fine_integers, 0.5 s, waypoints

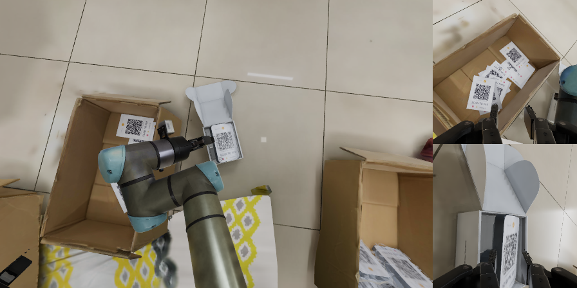R 638 -17 136, 30 -62 -72, 16 -71 68, 34. L 374 276 421, 46 1 -89, 58 -76 29, 36. Camera 548 -55 711, 14 1 -99, 2 -100 -1
63769,-1722,13584,23738,3407,2915,3400,37356,27646,42082,27279,10087,6697,3592

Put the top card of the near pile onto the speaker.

63751,-1640,15367,23705,3393,2919,3384,37384,27644,42024,27732,9292,6836,3028
